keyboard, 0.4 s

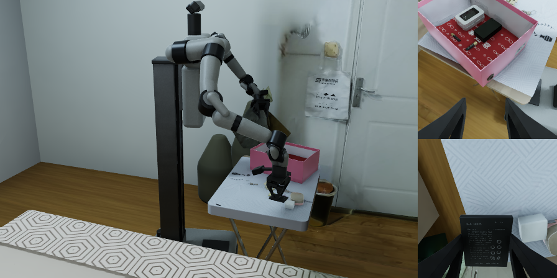R 273 761 1428, 0 100 -1, 52 1 86, 46. L 294 630 2091, 14 62 -77, -98 1 -17, 39. Base. Camera 837, 0 34 94, 100 0 0

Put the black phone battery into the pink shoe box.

R> d10 r16 w42 i2 e8 x12
